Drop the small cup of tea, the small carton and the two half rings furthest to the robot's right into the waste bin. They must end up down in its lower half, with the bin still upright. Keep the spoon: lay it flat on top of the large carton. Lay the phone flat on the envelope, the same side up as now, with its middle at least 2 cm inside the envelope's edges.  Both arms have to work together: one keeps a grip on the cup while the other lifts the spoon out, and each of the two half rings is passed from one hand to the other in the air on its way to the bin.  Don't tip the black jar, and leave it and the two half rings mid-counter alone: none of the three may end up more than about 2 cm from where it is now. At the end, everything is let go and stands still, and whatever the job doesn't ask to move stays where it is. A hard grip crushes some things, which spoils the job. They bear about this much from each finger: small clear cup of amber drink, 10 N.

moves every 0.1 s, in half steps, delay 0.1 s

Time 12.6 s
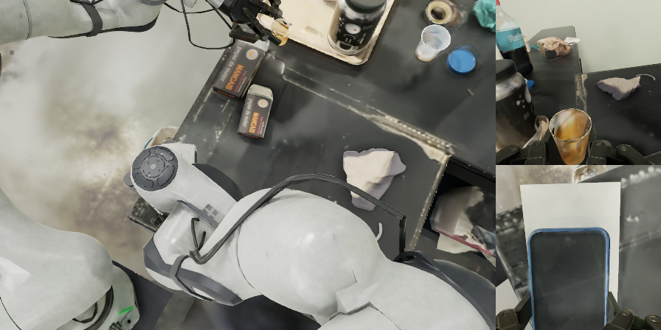C575 R467748290502600501572498569078e527597235 L514714375582537456449510415039e393641316

R472538523 L433470379504522507500
R472526520 L440474394504522507500e440460451
R474520519 L452480419504518507500e453474462
R475516521 L464484440504514507500
R477516520 L476490466503510505500
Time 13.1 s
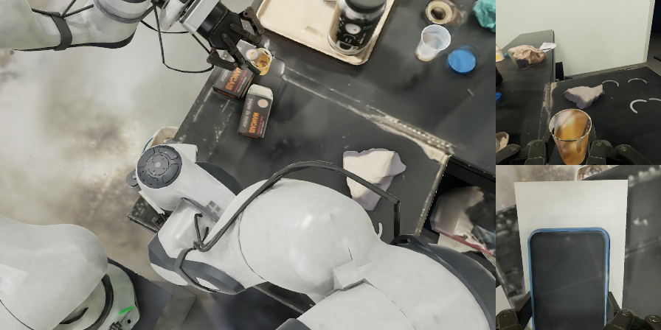C575 R466751291501600500572499570078e527600238 L506710357577538449441511420039e383633309

R479518519 L483496482503508505500
R479518516 L489498493503506505500
R484516509 L490498499503506505500
R491510505 L491496500503506505500
R497504502 L489496501503506505500
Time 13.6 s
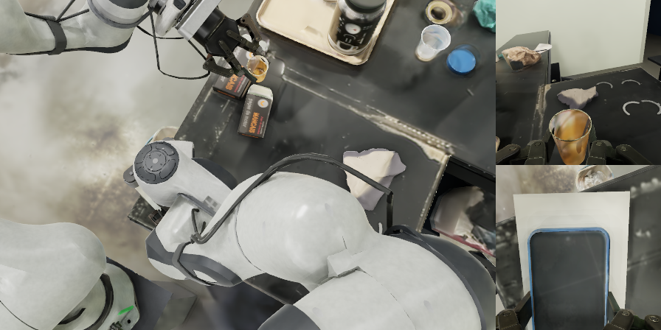C575 R463753293500600500572500570078e526602241 L504710354576538447440510421039e381632307

L490494503
R503496498 L491494505
R503496498 L495496507
R503496498 L499498507
R503496498 L503498505
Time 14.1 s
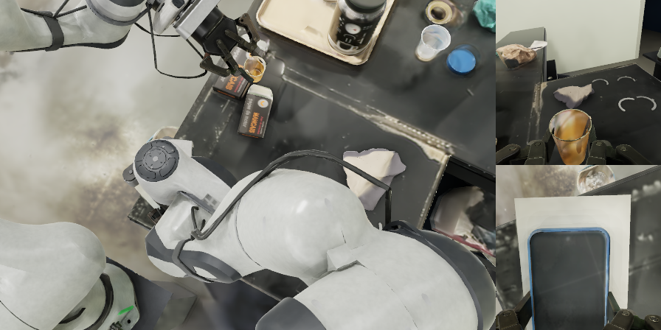C575 R463753293500600500572500569078e526603242 L503709354574540446438510422039e381632307

R503496498 L504500502
R503496498 L505500501
R503496498 L505502501
R503496498 L505502501
R503496498 L505502501
R503496498 L505502501
R503496498 L504502502
R503496498
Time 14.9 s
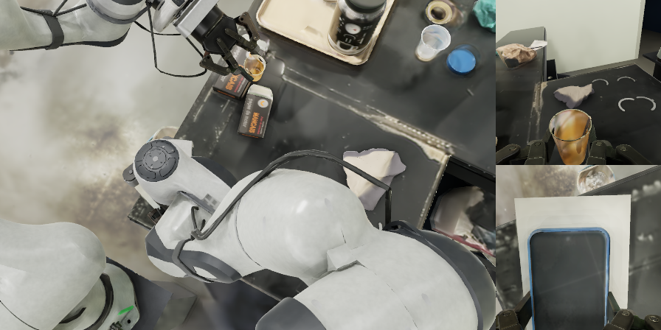C575 R463753293500600500572500569078e526603241 L503709354574540446438510422039e381632307

R503496498
R503496498
R503496498
R503496498
R503496498
R503496498
hold
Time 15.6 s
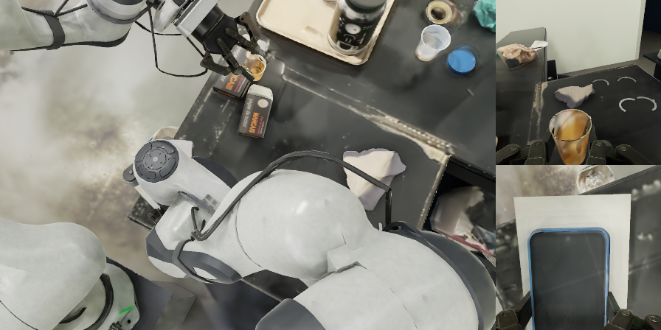C575 R463753293500600500572500570078e526603241 L503709354574540446438510422039e381632307

hold
hold
hold
hold
R499502498500500500514
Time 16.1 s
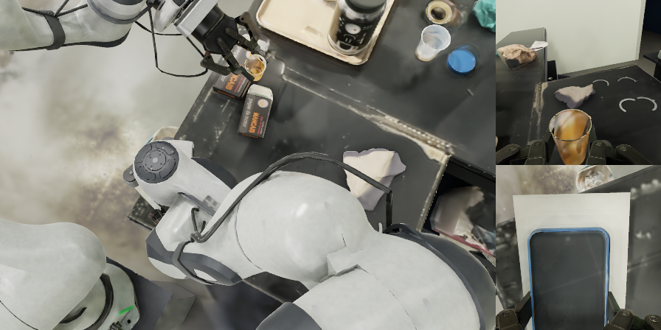C575 R463753293500600500572500570078e526602241 L503709354574540446438510422039e381633307

R497502499500500500510
R497502499500500500510
R498502501500500500507
hold
hold
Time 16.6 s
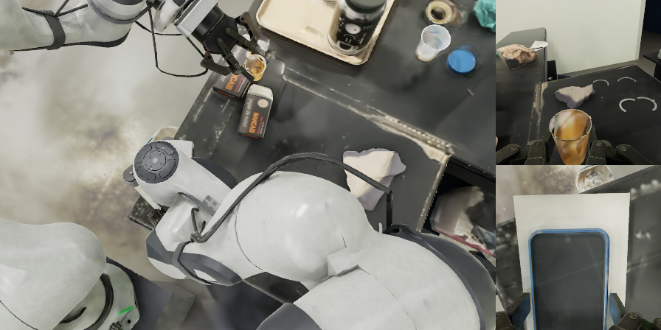C575 R463753293500600500572500570088e526602240 L503709354574540446438510422039e381633307

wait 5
R499492498
R499482498
R499460498
R502440499
R514408504501498502500
R525384507502494503500
R564380532512478521500
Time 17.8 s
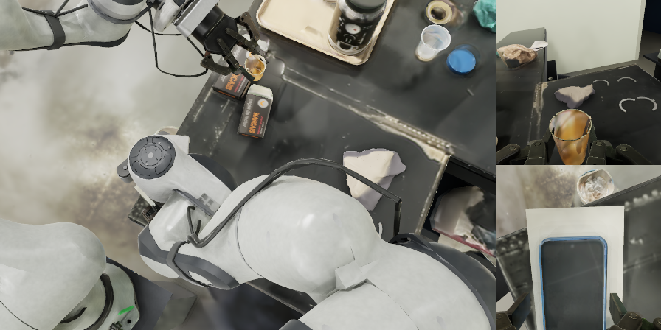C575 R461743295497600501572501569088e529598235 L503709354574540446438510422039e381633307

R591392550521470532500
R596426547521472529500
R604444553523472533500
R577462541519476526500
R569454553523472535500
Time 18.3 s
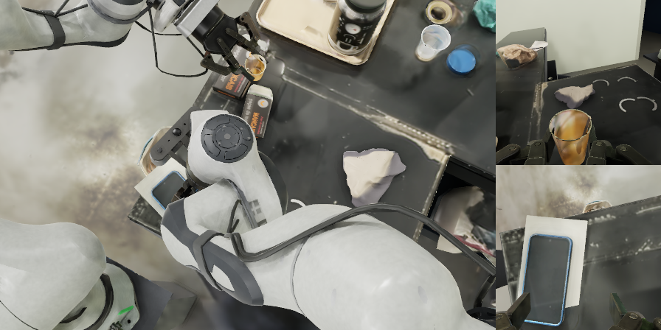C575 R475729303479597509561506579088e538590223 L503709354574540446438510422039e381633307

R551458549520476530500
R563442570525470543500
R573430592531462558500
R584414611535456574500
R590400626537454585500
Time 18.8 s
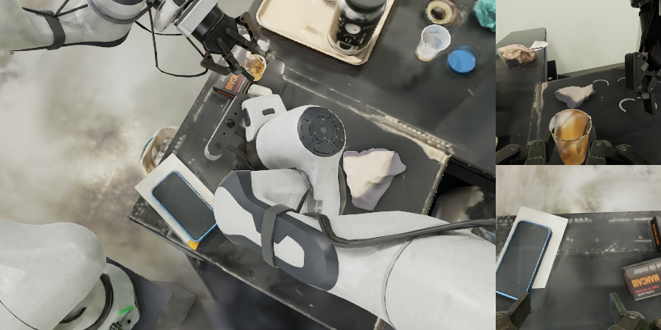C575 R495721313460590517541501591088e560596218 L503709354574540446438510422039e381633307

R591388635536452592500
R593382638540450595500
R586384639542450594500
R585392640542452589500
R532418633534460572500
